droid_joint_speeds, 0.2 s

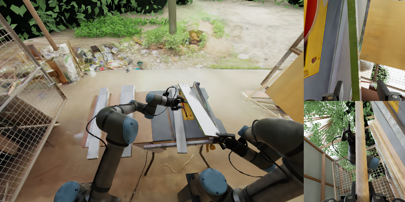R joints -144 -111 -126 -147 165 -91, 257 -502 172, 67 74 8, -24 31 -92, 16. L joints -120 -144 -75 0 35 -69, 548 -359 152, 1 -93 -36, 20 -35 92, 53. Camera -97 -63 970, 66 -3 -75, -8 -100 -2

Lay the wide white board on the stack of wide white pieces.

[0.00, 0.01, 0.00, 0.00, 0.00, 0.00, 1.00, 0.10, -0.57, 0.86, -0.25, -0.40, -0.07, 0.40]
